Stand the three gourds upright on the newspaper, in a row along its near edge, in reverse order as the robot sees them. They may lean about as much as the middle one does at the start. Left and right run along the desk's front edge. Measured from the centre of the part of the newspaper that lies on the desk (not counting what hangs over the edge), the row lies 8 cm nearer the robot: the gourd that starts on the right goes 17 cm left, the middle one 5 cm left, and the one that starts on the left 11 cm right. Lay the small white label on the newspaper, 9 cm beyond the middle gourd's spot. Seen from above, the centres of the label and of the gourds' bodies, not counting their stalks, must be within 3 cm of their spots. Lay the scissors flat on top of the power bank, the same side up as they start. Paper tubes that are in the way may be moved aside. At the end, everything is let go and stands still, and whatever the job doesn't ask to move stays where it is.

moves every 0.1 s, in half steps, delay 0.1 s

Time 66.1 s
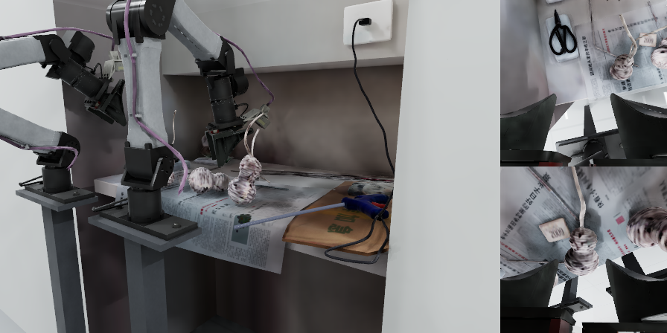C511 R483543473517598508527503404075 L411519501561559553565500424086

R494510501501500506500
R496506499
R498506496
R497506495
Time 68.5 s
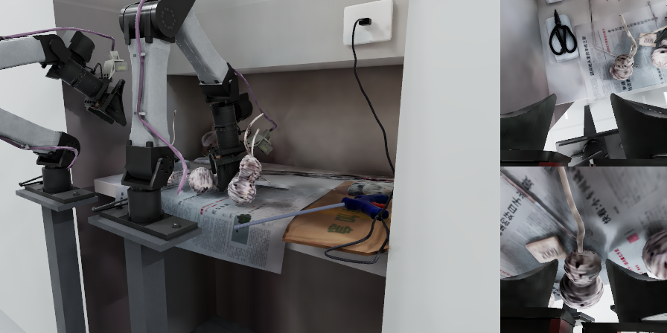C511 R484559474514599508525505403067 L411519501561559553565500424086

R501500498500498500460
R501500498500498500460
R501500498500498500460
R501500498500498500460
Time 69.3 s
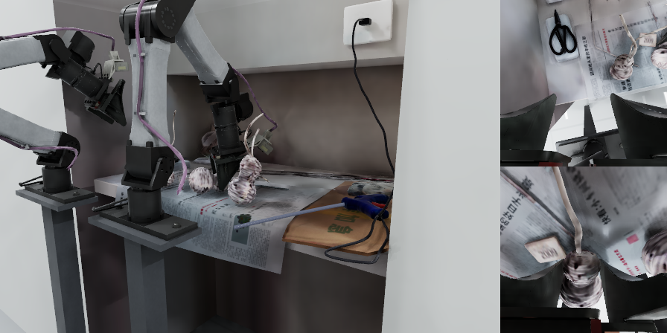C511 R484559474514599509526505404054 L411519501561559553565500424086

R500486500505500497490
R502470501511500493490
R500454503516500490490
R504438508521498483490
R504434511520492472490
R501436511514486460490
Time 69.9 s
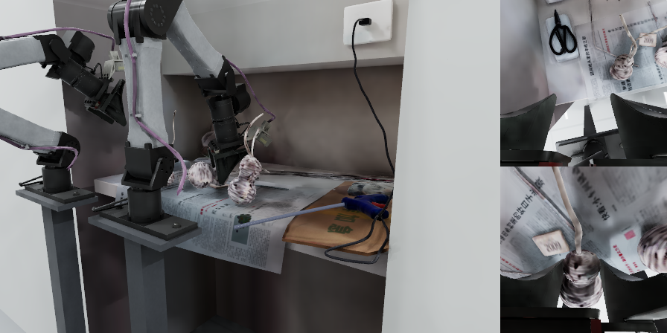C511 R484553474519597516527511404054 L411519501561559553565500424086

R495450509509482451490
R492458507507482447490
R493468499504484444490
R497470498505486443490
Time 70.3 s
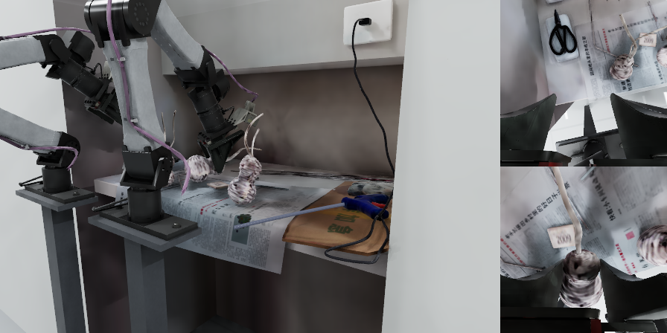C511 R481547476537589526541510409054 L411519501561559553565500424086

R498470496506488441490
R499468494506490438490
R499468494506490438490
R499466494506490438490
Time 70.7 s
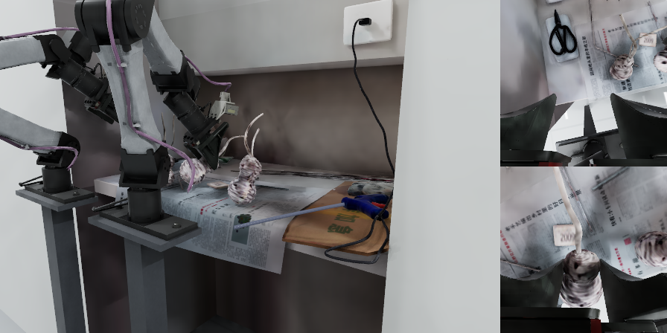C511 R477545476555576535553500415054 L411519501561559553565500424086

R501464493508492438490
R499462494508492438490
R501460493510492436490
R499458494510492436490
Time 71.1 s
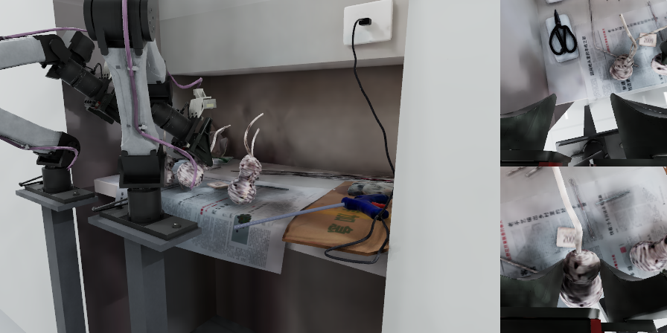C511 R473543477570557544560487421054 L411519501561559553565500424086

R499458492508492438490
R497460490507492437490
R497468485504492440490
R498478480499494440490
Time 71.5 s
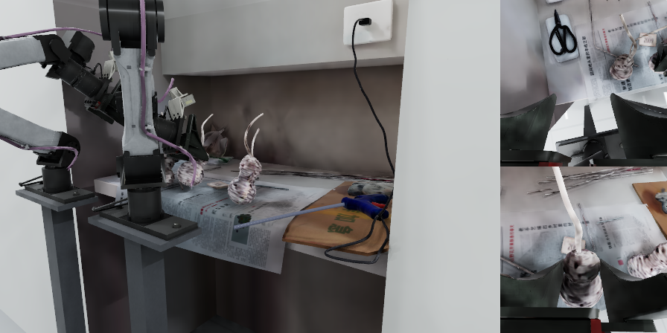C511 R470540479577532556563478426054 L411519501561559553565500424086

R502494478493498448490
R504510475486500453490
R507518475482504465490
R509524476480504474490
